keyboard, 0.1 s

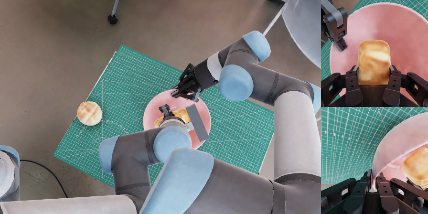R 50 861 357, -66 74 -12, 0 -16 -99, 7. L 37 859 256, 4 90 44, 40 39 -83, 46. Camera 951, 0 94 34, 100 0 0

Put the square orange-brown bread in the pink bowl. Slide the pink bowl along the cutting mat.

R> x6 L> f5 w3 x40
